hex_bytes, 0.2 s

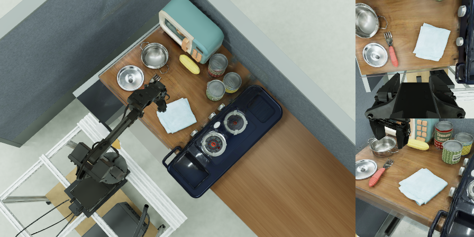R -57 1302 286, -1 100 2, 61 3 -79, 51. Camera 1477, 1 98 17, 100 -1 0

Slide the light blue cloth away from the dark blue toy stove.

82284D909813880860000
